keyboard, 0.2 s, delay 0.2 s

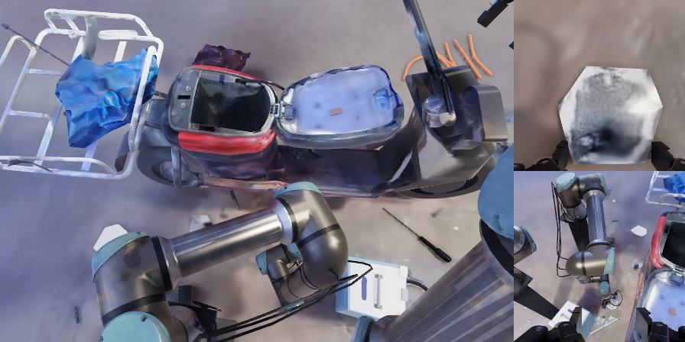R 339 361 392, -52 81 -27, -34 10 94, 62. L 44 1392 232, 0 100 0, 100 0 0, 87. Camera 1397, -8 90 43, 100 9 0

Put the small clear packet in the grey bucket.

L> r5 s3 i8
